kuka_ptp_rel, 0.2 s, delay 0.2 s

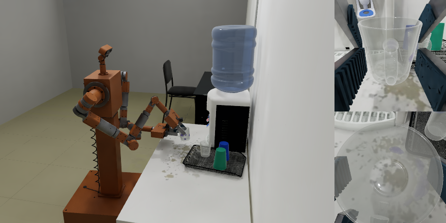R joints 138 -108 -111 -94 -18 105 18, 554 -77 116, 69 -4 -72, -2 -100 4, 73. L joints -89 -108 154 -84 93 51 -79, 506 -66 95, 97 -22 2, -22 -97 0, 46. Torso joints 0. Base. Camera 641 -1914 922, -10 93 -34, 99 11 0

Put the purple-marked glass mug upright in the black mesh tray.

R: PTP_REL {A1 1.48, A2 0.00, A3 0.97, A4 0.44, A5 0.27, A6 0.65, A7 -0.61}
R: GRIP(64.9)
L: PTP_REL {A1 2.98, A2 -0.89, A3 -0.93, A4 -2.60, A5 1.58, A6 -2.43, A7 2.87}
L: GRIP(45.8)
